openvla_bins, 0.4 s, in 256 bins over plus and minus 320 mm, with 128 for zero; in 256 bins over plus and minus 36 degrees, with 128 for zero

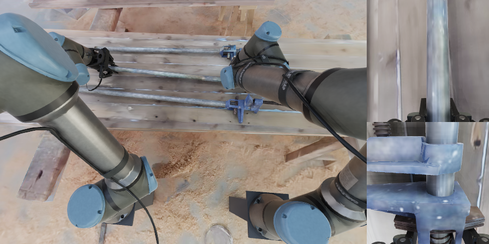R 215 -200 856, -21 33 92, -13 92 -36, 57. L -351 -273 902, 36 3 93, -11 99 1, 26. Camera 758, -4 -36 -93

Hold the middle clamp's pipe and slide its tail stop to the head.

128 128 128 127 128 128 169 127 131 132 83 123 131 1
